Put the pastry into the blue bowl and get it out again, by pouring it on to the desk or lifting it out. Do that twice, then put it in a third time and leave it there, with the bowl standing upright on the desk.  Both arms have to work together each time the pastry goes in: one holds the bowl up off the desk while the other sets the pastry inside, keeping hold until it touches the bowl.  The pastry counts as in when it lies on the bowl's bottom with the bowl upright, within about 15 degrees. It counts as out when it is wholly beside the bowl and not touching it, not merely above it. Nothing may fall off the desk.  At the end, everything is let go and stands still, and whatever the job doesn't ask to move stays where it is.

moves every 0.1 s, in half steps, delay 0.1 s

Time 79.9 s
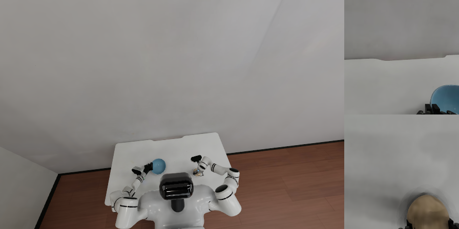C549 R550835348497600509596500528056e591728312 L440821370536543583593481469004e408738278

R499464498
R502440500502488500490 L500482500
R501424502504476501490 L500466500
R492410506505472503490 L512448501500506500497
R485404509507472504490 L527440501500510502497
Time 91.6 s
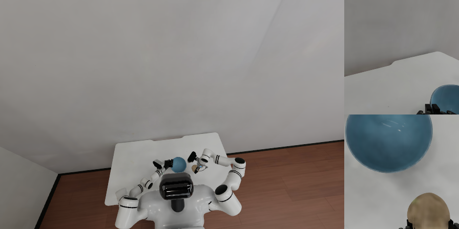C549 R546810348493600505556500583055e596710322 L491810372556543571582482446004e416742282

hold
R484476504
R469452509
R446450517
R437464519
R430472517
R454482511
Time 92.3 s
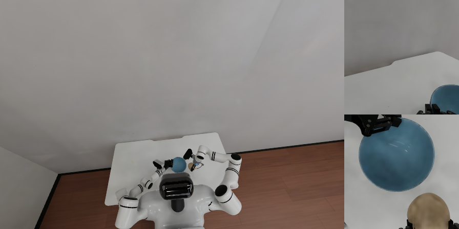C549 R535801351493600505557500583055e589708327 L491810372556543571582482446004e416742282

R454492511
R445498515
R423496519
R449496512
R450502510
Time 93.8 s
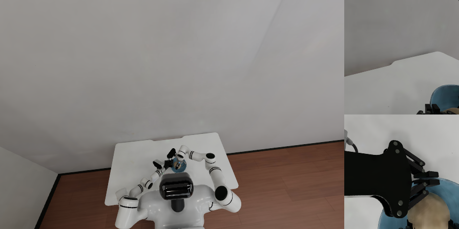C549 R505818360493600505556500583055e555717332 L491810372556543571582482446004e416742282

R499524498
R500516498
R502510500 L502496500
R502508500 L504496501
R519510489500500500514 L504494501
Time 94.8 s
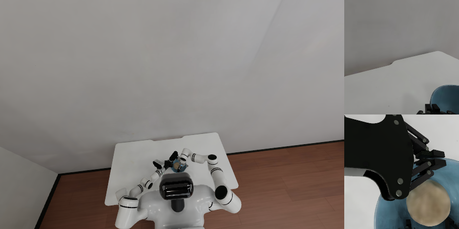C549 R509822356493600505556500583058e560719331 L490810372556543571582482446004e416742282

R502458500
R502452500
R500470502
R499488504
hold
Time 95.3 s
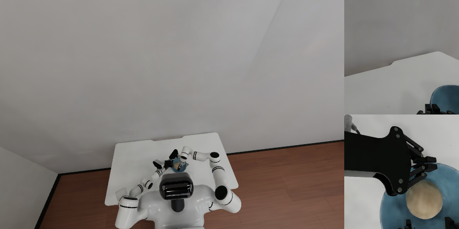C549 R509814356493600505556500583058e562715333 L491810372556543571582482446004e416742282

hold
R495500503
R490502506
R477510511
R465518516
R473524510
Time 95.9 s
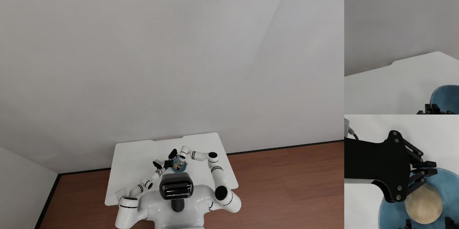C549 R507816358493600505556500583058e559716333 L491810372556543571582482446004e416742282

R485528500
R496526499
R499522498
R500516498
R500512498
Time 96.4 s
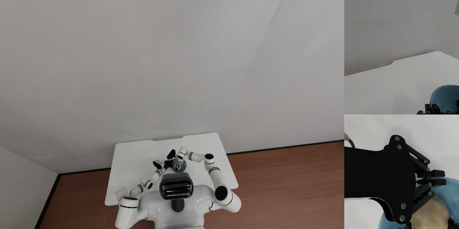C549 R504821359493600505556500583058e554718332 L490810372556543571582482446004e416742282

R500508498
R500506498
R500504498500500500489
R500502498500500500489
R500502498500500500491
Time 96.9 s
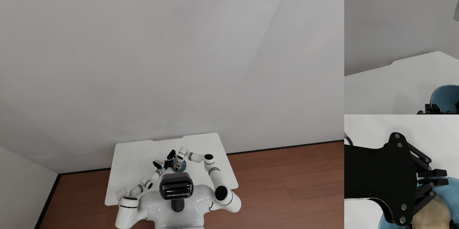C549 R504822359493600505556500583056e554719332 L491810372556543571582482446004e416742282

R500502498500500500492
R500502498500500500492
hold
R500482498
R500462498
R504432501
R503414505
R527410501
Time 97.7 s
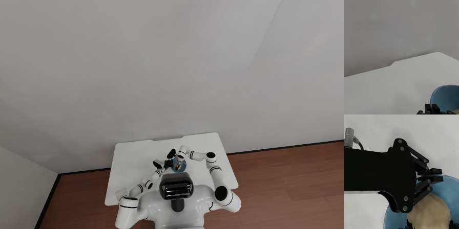C549 R504813358493600504556500583055e558715334 L491810372556543571582482446004e416742282

R551414495
R571446489
R575474488
R576488485
R576496485
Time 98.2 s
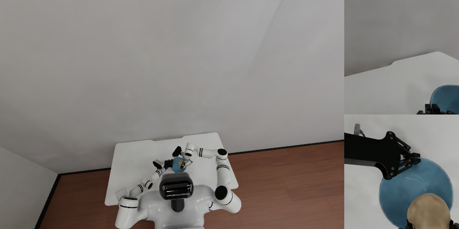C549 R517799355492600505555500583055e573707335 L491810372556543571582482446004e416742282

R574502484e567482480
R574504486e564482477
R569512487
R563522487
R552524489
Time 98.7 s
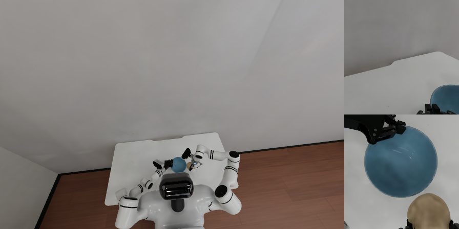C549 R535801351493600505556500583055e589704329 L491810372556543571582482446004e416742282

R541518492
R522508495
R513512499
R508516500
R513520499
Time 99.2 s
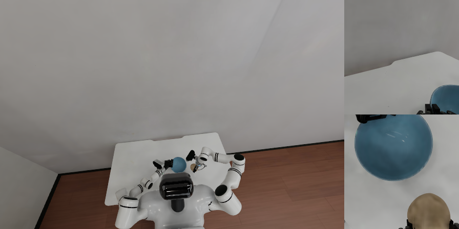C549 R543805349493600505556500583055e595705325 L491810372556543571582482446004e416742282

R508516500
R506514500
R506514500
R508514500
R508512500
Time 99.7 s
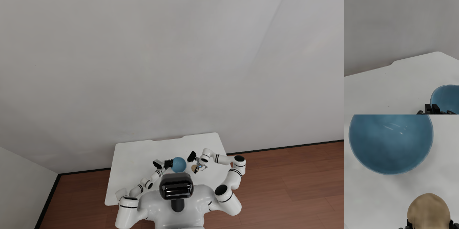C549 R545809348493600505556500583055e596707323 L491810372556543571582482446004e416742282

R504508501
hold
hold
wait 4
R484474506
R469450509
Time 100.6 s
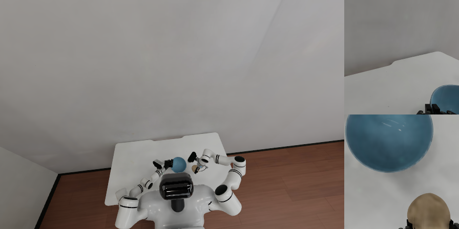C549 R545810348493600505556500583055e596707323 L491810372556543571582482446004e416742282

R446450517
R440464518
R431470517
R456480511
R454492511
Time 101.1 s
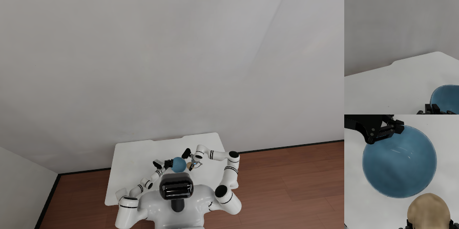C549 R532800352492600505556500583055e587705330 L491810372556543571582482446004e416742282

R443498514
R423496517
R450496510
R452504510
R443512514
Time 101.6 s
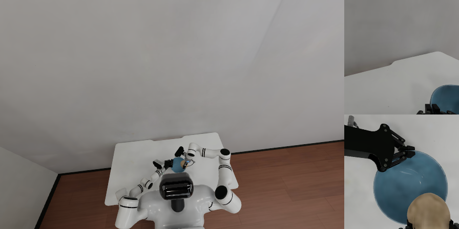C549 R520800356492600505556500583055e575706335 L491810372556543571582482446004e416742282

R426512516
R450508510
R466530506
R474554506
R468566502
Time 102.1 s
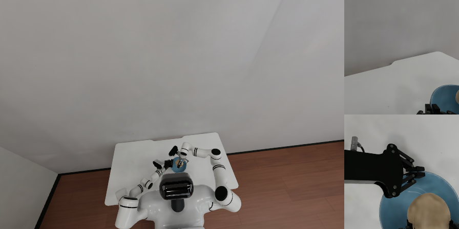C549 R508805359493600505556500583055e562709336 L491810372556543571582482446004e416742282

R477564500
R488564499
R497550497
R499538496
R499524498
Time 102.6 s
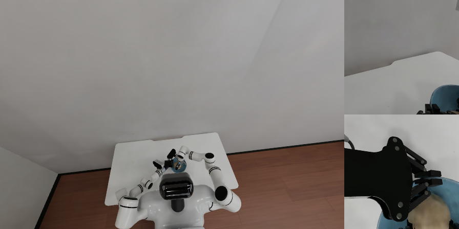C549 R504820360493600505556500583055e555717333 L491810372556543571582482446004e416742282

R500516498
R502510499
R502508499 L501496502
R519510489498500500514 L501496502
R537512478 L503496503
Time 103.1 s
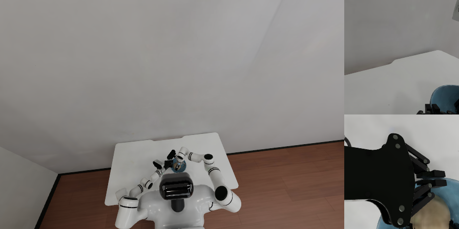C549 R504823359492600505556500583055e554719332 L490811372556544570582482446004e416742282

R536502480 L503494505
R517488490
R507476498
R504468499
R502458500
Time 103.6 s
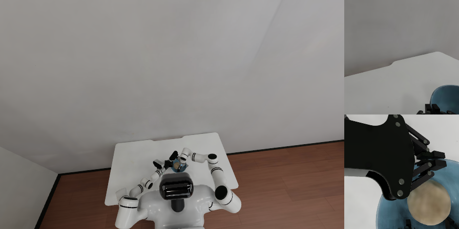C549 R509821356493600504556501583058e560718332 L491810372556543571582482446004e416742282

R500452500
R501470502
R501488502
hold
hold
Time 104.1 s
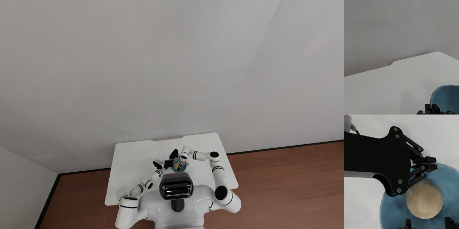C549 R509815356492600504556501583058e562714334 L491810372556543571582482446004e416742282

hold
R500484500 L500512500
R500470500 L500524500
R504448499 L500534498
R510434494 L502536499
R509454498 L502522499
R518458492 L502516499
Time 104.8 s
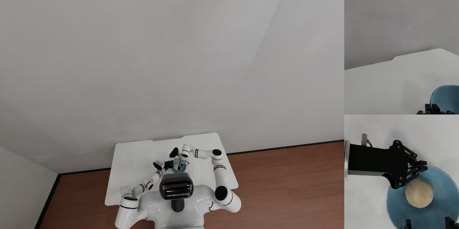C549 R510804355492600504556501583058e566709336 L490817372556543571582482446004e420742286

R530448481 L502518500
R524460488 L502516499
R523472491 L504508499
R522470487 L502508499
R517480492 L500510498
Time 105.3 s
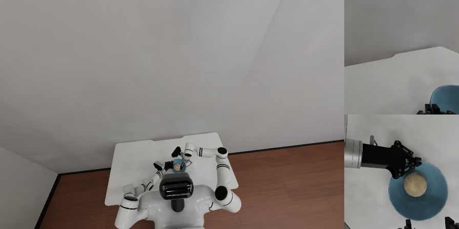C549 R515795352492600504556501583058e572704336 L490820372556543571582482446004e423743288

R509494498 L502506499
L504502499500502500520
L502500499500502500520
L500500498500502500516
hold
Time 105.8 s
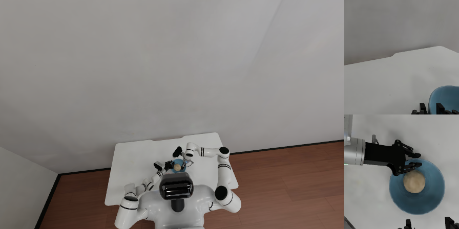C549 R516793351492600504556501583058e574702336 L491821372556543570582481446022e425743289

hold
L496502499
L496502499
L493488494
L488476489
L480462482505498495500
L475460477508496494500
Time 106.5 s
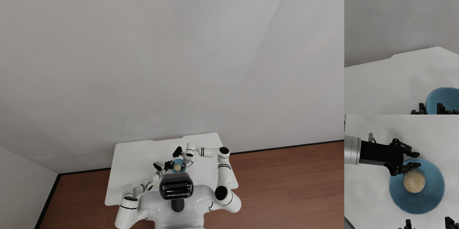C549 R516793351493600504556501583058e574702336 L490818371557542570581482445023e421742286

L479464478508496494500
L484470481508498494500
L490482491
L490488491502498499500
L492486490505498497500
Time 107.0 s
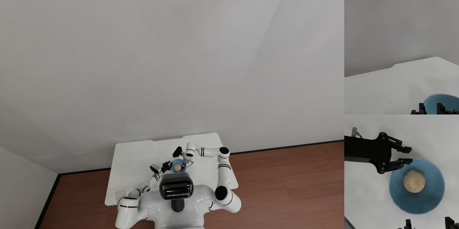C549 R516793351493600504556501583058e574702336 L486811367557535574582482445023e414742279

L490488489505498495500
L492488490
L490490489502500499500
L492488492505498497500
L492490492505498497500
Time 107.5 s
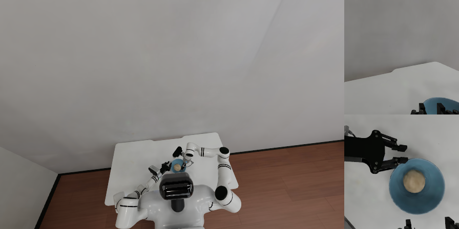C549 R516793351493600504556501583058e574702336 L484807365558531576582482445023e413742276

L496496493
L499498496
hold
hold
hold
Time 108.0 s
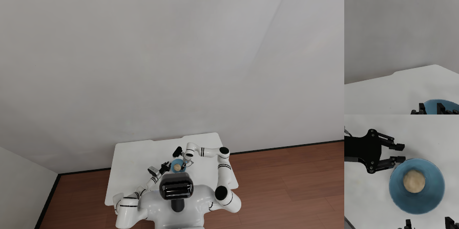C549 R516793351493600504556501583058e574702336 L484806364558529576582482445023e412742275

hold
hold
hold
hold
hold
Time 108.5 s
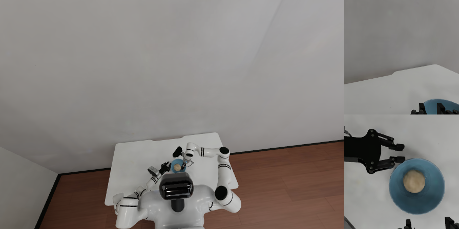C549 R516793351493600504556501583058e574702336 L484806364557529576582482445023e412742275

hold
hold
hold
hold
hold
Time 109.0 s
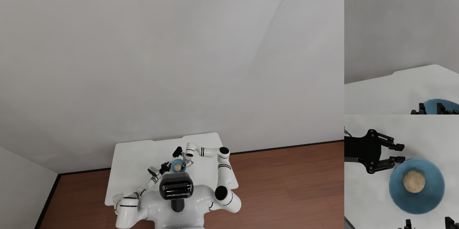C549 R516793351493600504556501583058e574702336 L484806364557529576582482445023e412742275

done
